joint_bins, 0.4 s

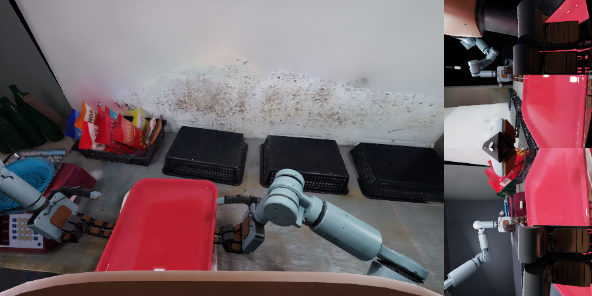R joints 136 -108 32 65 41 -90 -21, 372 17 203, 24 95 19, 45 -28 84, 121, tips -76 -54 120, -116 -190 104, -93 -205 98, -14 -81 62, 5 -92 53. L joints -110 -45 -91 76 -58 -107 99, 389 383 206, 8 -97 22, -43 -23 -87, 124, tips -77 62 116, -114 203 94, -89 216 89, -12 82 61, 8 91 52. Torso joints 296. Base. Camera 59 -1 806, 71 0 -70, 1 -100 0

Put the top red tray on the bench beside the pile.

125 134 130 141 127 125 128 255 126 137 131 121 118 119 122 119 119 128 128 128 128 128 128 127 131 127 121 125 128 137 251 125 117 132 127 130 126 127 129 127 128 128 128 128 128 128 128 128 128 128
